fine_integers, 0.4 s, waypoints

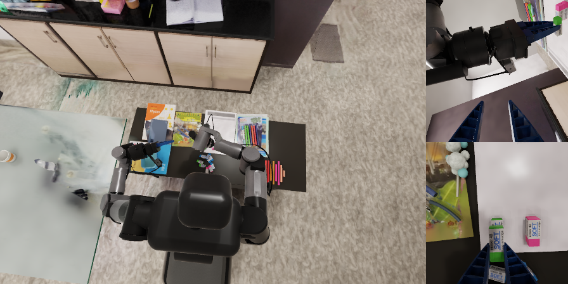R 412 27 68, 20 1 -98, -3 -100 -2, 16. L 368 208 219, 37 -93 1, 36 13 -92, 29. Camera 63 -47 1266, 30 2 -95, 10 -100 1
41208,2692,6811,-31137,429,-3077,1584,36833,20792,21930,137,18990,-17760,2900

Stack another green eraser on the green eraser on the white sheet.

41073,2693,5974,-31128,458,-3106,834,36830,20795,21924,151,18979,-17798,2978
